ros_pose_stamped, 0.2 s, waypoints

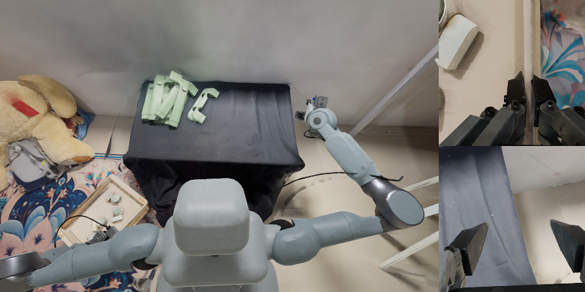R 568 -442 598, 62 -17 -77, -26 -97 0, 64. L 136 518 177, 44 -19 -88, -64 -75 -16, 5. Camera -84 -11 1525, 48 -2 -88, -4 -100 0
right_pose: {position: {x: 0.5684, y: -0.4415, z: 0.5979}, orientation: {x: 0.931, y: -0.123, z: 0.340, w: 0.046}}
right_gripper: {position: 0.0645}
left_pose: {position: {x: 0.1360, y: 0.5176, z: 0.1771}, orientation: {x: 0.903, y: -0.353, z: 0.246, w: 0.008}}
left_gripper: {position: 0.0054}

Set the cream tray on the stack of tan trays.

right_pose: {position: {x: 0.5683, y: -0.4416, z: 0.5979}, orientation: {x: 0.931, y: -0.124, z: 0.339, w: 0.046}}
right_gripper: {position: 0.0647}
left_pose: {position: {x: 0.1323, y: 0.5199, z: 0.1694}, orientation: {x: 0.904, y: -0.350, z: 0.244, w: 0.009}}
left_gripper: {position: 0.0000}
